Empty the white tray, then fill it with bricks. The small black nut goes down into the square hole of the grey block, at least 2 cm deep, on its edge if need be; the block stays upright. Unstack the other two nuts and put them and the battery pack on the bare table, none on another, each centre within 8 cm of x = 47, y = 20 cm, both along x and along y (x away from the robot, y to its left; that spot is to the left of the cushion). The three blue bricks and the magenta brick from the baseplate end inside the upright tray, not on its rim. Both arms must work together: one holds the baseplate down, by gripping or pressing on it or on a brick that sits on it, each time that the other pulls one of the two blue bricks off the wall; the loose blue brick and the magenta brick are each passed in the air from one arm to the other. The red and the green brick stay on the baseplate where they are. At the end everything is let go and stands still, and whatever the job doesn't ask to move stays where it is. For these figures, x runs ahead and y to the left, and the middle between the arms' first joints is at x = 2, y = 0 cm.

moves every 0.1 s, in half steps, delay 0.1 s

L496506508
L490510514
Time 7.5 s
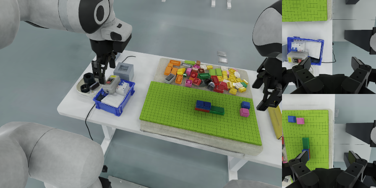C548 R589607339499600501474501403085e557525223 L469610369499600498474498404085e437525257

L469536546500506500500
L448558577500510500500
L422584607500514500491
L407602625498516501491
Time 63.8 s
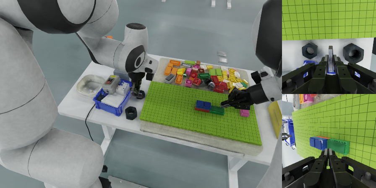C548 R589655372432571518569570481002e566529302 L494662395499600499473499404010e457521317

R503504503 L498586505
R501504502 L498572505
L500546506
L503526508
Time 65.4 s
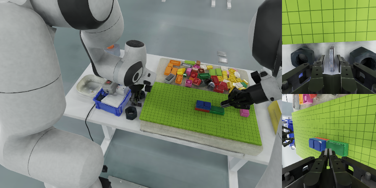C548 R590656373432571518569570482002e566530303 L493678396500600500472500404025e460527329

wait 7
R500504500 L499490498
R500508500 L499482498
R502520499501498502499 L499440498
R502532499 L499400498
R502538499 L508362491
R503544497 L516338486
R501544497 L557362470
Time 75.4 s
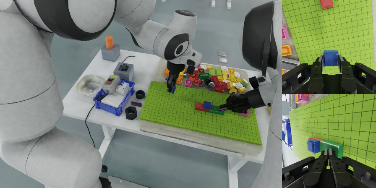C548 R590662373430569518567572483002e566534309 L530649394499600498456498410029e464524319

R501522497 L334492559504534499490
R501522497 L335494561503534497490
R501522497 L337494562503534497490
R501522497 L338496564503534497490
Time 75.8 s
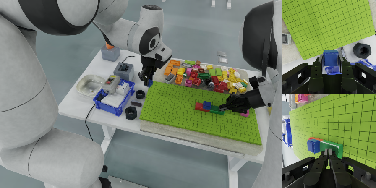C548 R590662373430569518567572483002e566534309 L504648403499600498442498419029e458521317

R501522497 L339496566504534499490
R501522497 L339496567504534499490
R501522497 L340496569502534499490
R501522497 L340498571502534499490
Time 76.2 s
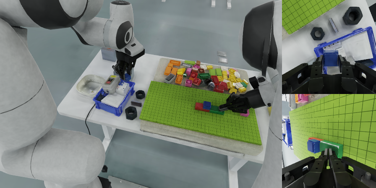C548 R590662373430569518567572483002e566534309 L477648412500600499429499429029e452521317

R501522497 L342498577502532499490
R501522497 L344508583500532500490
R501522497 L344520587500534500490
R501522497 L348548588497534499490
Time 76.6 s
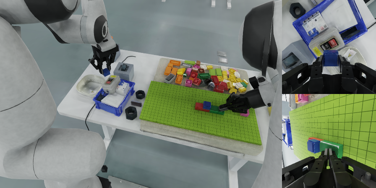C548 R590662373430569518567572483002e566534309 L451647421500600501419500442029e447522320

R501522497 L350572587496532499490
R501522497 L384596575496526501490
R501522497 L417612566498518501490
R501522497 L461618553500512500490
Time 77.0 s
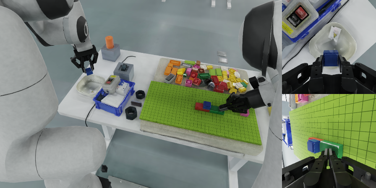C548 R590662373430569518567572483002e566534309 L429654428500600500411500454029e442526330

R501522497 L487618542500508500490
R501522497 L499606534
R501522497 L502594531
R501522497 L501570529
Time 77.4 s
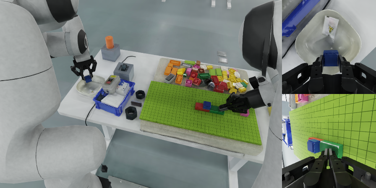C548 R590662373430569518567572483002e566534309 L426670430500600499410500457029e440533341

R501522497 L501552529
R501522497 L501532527
R501522497 L501520527
R501522497 L500514525
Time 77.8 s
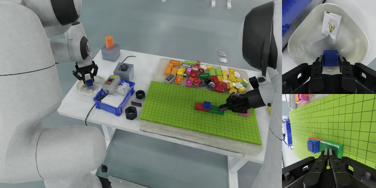C548 R590662373430569518567572483002e566534309 L426676431500600499410500457029e439537345

R501522497 L500512523
R501522497 L501512523
R501522497 L501514521
R501522497 L502514518500502500514
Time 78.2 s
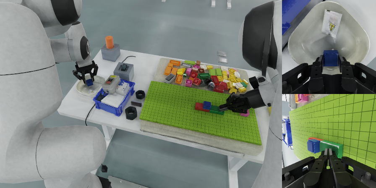C548 R590662373430569518567572483002e566534309 L426676432500600500410500457029e439537345

R501522497 L501512515500500500513
R501522497 L501508508500500500513
R501522497 L501502504501500502507
R501522497
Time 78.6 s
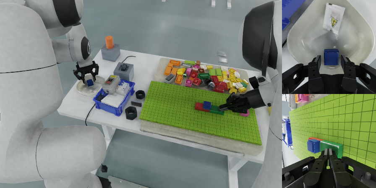C548 R590662373430569518567572483002e566534309 L426678434500600500410500457042e439539347

R501522497 L501496497
R501522497 L499496496
R501522497 L496496495
R501522497 L496496495
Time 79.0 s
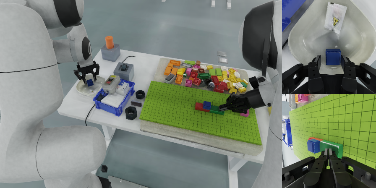C548 R590662373430569518567572483002e566534309 L426678435500600500409500458042e439539348

R501522497 L496496495
R501522497 L499496496
R501522497 L501496496
R501522497 L501496496
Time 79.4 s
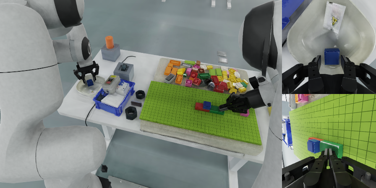C548 R590662373430569518567572483002e566534309 L426678435500600500409500458042e439539348

R501522497 L501496496
R501522497 L501496496
R501522497 L499496496
R501522497 L501496496
R501522497 L500498494
R501522497 L500498494
R501522497
R501522497
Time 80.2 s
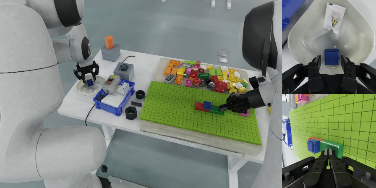C548 R590662373430569518567572483002e566534309 L426678434500600500410500457042e439539347

R501522497
R501522497
R501522497
R501522497 L499492503
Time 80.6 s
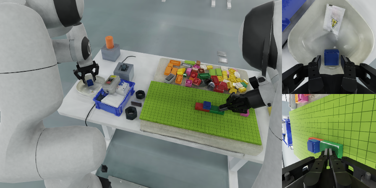C548 R590662373430569518567572483002e566534309 L426678434500600500410500457042e440538347

R501522497 L499484503
R501522497 L501442502
R501522497 L502406499
R501522497 L529364486497496499500
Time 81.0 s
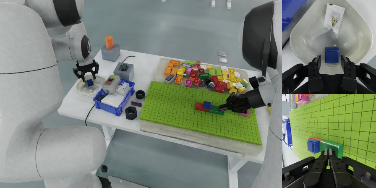C548 R590662373430569518567572483002e566534309 L426675435499600501410500457042e440537345

R501522497 L554338473497490499500
R501522497 L602334451497484499500
R501522497 L640340433497478499500
R501522497 L665382419496474499500
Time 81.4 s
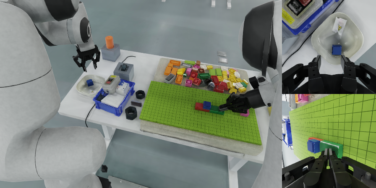C548 R590662373430569518567572483002e566534309 L434653433499600501412500452042e443528333

R501522497 L675420413496472499500
R501522497 L671462412496472499507
R501522497 L666488416497470499507
R501522497 L663500419497470499505
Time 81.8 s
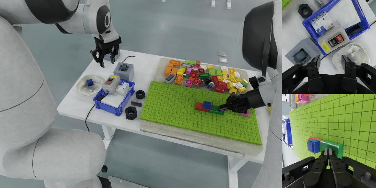C548 R590662373430569518567572483002e566534309 L461640423500600501420500440047e449521318

R501522497 L661502426498470501500
R501522497 L663500432500470500500
R501522497 L664498436500470500500
R501522497 L665496438502470499500
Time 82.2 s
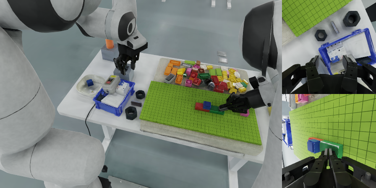C548 R590662373430569518567572483002e566534309 L487640411499600499430499429050e453520313

R501522497 L665496439502470499500
R501522497 L666496441502470499500
R501522497 L668496443502470499500
R501522497 L672496448499470498500
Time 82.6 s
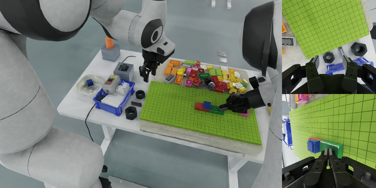C548 R590662373430569518567572483002e566534309 L512640399499600500442499419050e458520311

R501522497 L678500452499470498500
R501522497 L681504455497468499500
R501522497 L684508456496468499500
R501522497 L686520456494468500500
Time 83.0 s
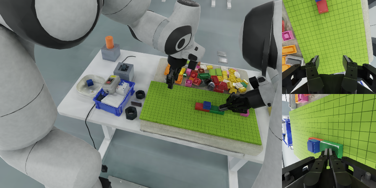C548 R590662373430569518567572483002e566534309 L536638388500600503455502411050e463521311

R501522497 L686530456494470500500
R501522497 L674560460492472501500
R501522497 L663586464492474501500
R501522497 L620588480492480501500
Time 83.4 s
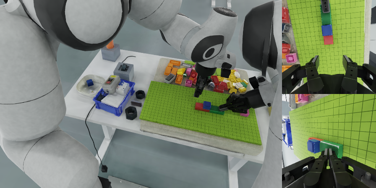C548 R590662373430569518567572483002e566534309 L561642379500600503469503405050e472525318

R501522497 L585582496492486501500
R501522497 L551556514495492498500
R501522497 L531530523497494497500
R501522497 L523512524
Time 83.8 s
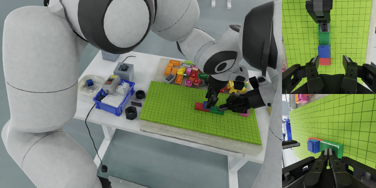C548 R590662373430569518567572483002e566534309 L572652375499600501475500403050e480532324

R501522497 L519504519
R501522497 L520502514
R501522497 L518504511
R501522497 L516506509
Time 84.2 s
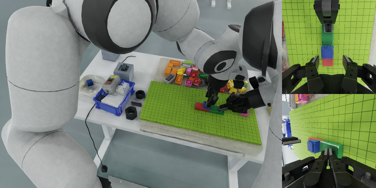C548 R590662373430569518567572483002e566534309 L572652376500600501476501403050e481532325

R501522497 L511508507
R501522497 L507508502
R501522497 L502504499
R501522497
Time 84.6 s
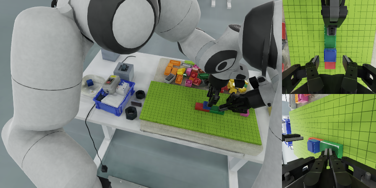C548 R590662373430569518567572483002e566534309 L574653378501600500476500403050e482534327

R501522497 L497496499
R501522497 L497494497
R501522497 L497496497
R501522497 L497496497
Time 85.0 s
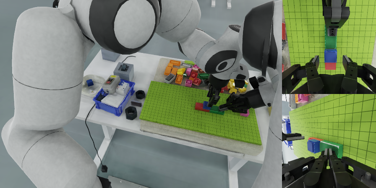C548 R590662373430569518567572483002e566534309 L575654378501600500477500403050e482534327

R501522497 L497496497
R501522497 L497496497
R501522497 L497496497
R501522497 L497496497
R501522497 L498504501500502500500
R501522497 L499514503
R501522497 L499530503
R501522497 L499548503
R501522497 L499552503
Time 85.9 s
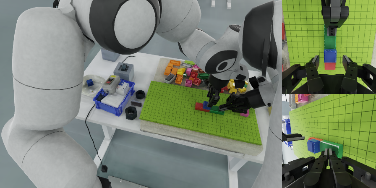C548 R590662373430569518567572483002e566534309 L574654377500600499476499403050e483534328

R501522497 L499548504
R501522497 L503536508
R501522497 L504524507
R501522497 L505516509
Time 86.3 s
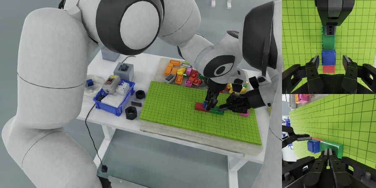C548 R590662373430569518567572483002e566534309 L574659377499600498476498403050e484536329

R501522497 L505512509
R501522497 L505512509
R501522497 L505512509
R501522497 L502512506502502499460
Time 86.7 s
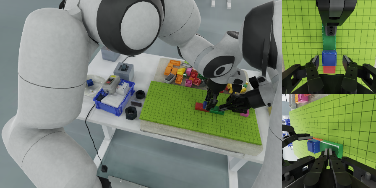C548 R590662373430569518567572483002e566534309 L574659377499600499476499403050e484536329

R501522497 L501512502502502499460
R501522497 L500508500500502500460
R501522497 L500502500500500500462
R501522497 L500500500500500500470
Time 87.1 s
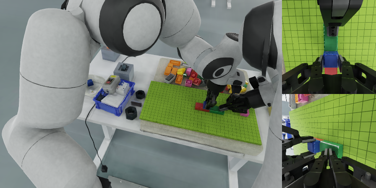C548 R590662373430569518567572483002e566534309 L574661378500600500475500403029e485537330

R501522497 L500500500500500500470
R501522497 L500500500500500500470
R501522497
R501522497
R501522497
R501522497
R501522497 L499498498
R501522497
R501522497 L499488498
R501522497 L499478498
R501522497 L499460498
R501522497 L499442496
R501522497 L499430496
R501522497 L498420494
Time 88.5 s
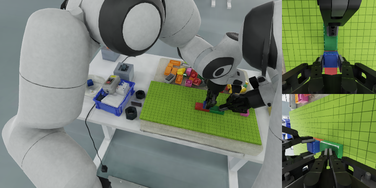C548 R590662373430569519567572483002e566534309 L574660378500600500475500403029e484536329

R501522497 L498428494
R501522497 L494448489
R501522496 L494468487494500502490
R501522497 L493482485492500501490
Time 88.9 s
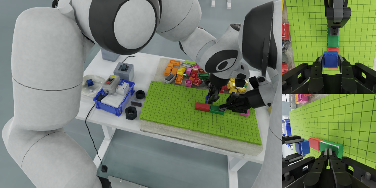C548 R590662373430569519567572483002e566534309 L575652379500600503475503403029e482534327

R501522497 L495486485492500501490
R501522497 L495486485492500501490
R501522497 L496486489
R501522497 L496486495
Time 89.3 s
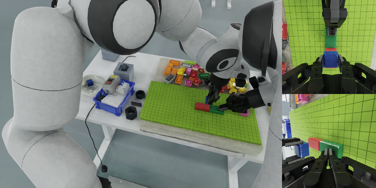C548 R590662373430569519567572483002e566534309 L574652378500600501476501403029e482534326

R501522497 L498490501
R501522497 L499494503
R501522497
R501522497
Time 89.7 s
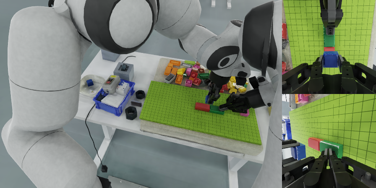C548 R590662373430569519567572483002e566534309 L574650377500600499475499403029e481533326

R501522497
R501522496
R501522497
R501522497
R501522497
R501522496
R501522497
R501522497
R501510497 L495492504
R501498497 L489480504500502500490
R511472496494500487499 L448478516500508500490
R520444495494500481499 L410476527500516500490
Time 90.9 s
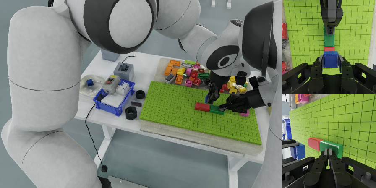C548 R590662373430569518567572483002e565534308 L574650378500600499474499403029e480532326

R554442492486502452499 L360480537502524499490
R579440490481504431499 L326484540503528501490
R597450486477506413540 L309486540504530499490
R601466480476508405540e485450406 L305488537506532498490
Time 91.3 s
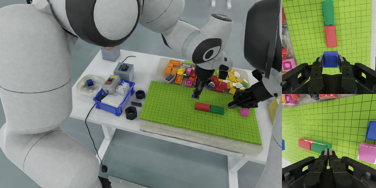C548 R601657373452587511585549479003e562530303 L557648385499600497463497407029e474528324

R581494477480508418540e476474447 L305488535505532496490
R564520476483508432540 L307488534508532497490
R538528474490506459531 L309488534508532497490
R527526474494506475522 L313488534508534497490
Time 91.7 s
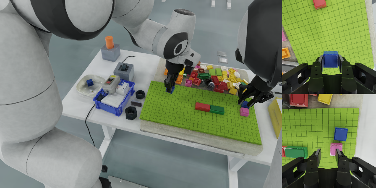C548 R614656373492600502597509476037e557526296 L529648393499600496449496414029e464523318

R518516479495506487512 L315488533507534496490
R511506483497506492500 L317490535507534496490
R504500488501506496500 L320490536507534496490
R503498490501504496500 L321490538508534497490
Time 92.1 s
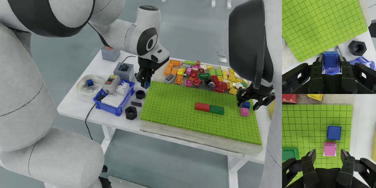C548 R616658371499600499597501475053e554528299 L501648400499600497435497424029e456520314

R501498491 L325490538506534498490
R499498490 L326492540506534498490
R495498491 L328492542506534498490
R494498496 L326494542506534498490
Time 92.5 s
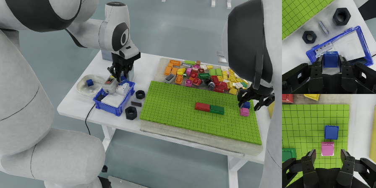C548 R617659371501600499596499474053e554528298 L473648407499600497423498436029e451519312

R493496498 L329494544506534498490
R494496500 L331494549506534498490
R496496501 L356514549506528500490
L379536548504524501490
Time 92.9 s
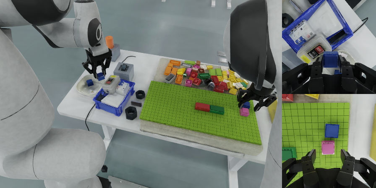C548 R617658370501600499596499473053e554528298 L446647412500600498414499449029e447520314

L428576537502516499490
L464608529502512499490
L489612525502506499490
L498606520
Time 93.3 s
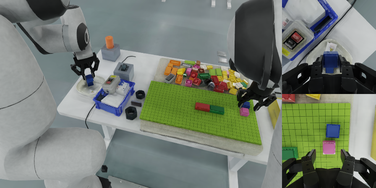C548 R616658370500600500596500473053e555527297 L434656415500600499410500456029e444522321

L500570519
L500538519
L500512519
L500498519
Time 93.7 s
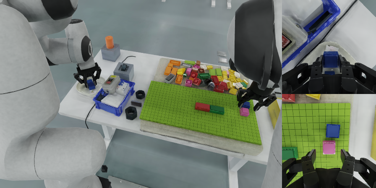C548 R616658370500600500596500473053e555527297 L434667415500600497410499457029e444526330

L499496517
L501498515
L501500510
L502502506
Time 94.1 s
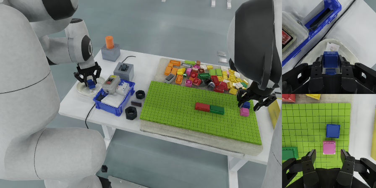C548 R616658370500600500596500473053e555527297 L434667417500600499410500457029e444527331

hold
hold
hold
hold
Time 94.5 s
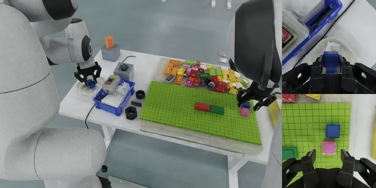C548 R616658370500600500596500473053e555527297 L434667417500600500410500457029e444527331

hold
hold
hold
hold
hold
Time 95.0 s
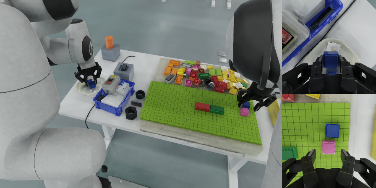C548 R616658370501600499596499473053e554527297 L434667417500600500410500457029e444527331

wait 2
R504508505 L497506497
R504516507 L499514496
R504530507 L499538496
R503542509501498502500 L499558496
R503538509 L498564494
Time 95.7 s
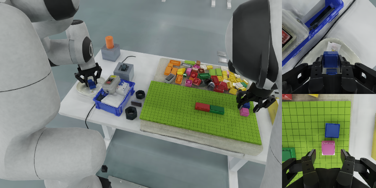C548 R616661370500600499596499473053e555528299 L434669417500600500410500457029e444528333

R505530509 L500562494
R506516511 L501542497
R503504514 L502522499
R501498515 L503508503
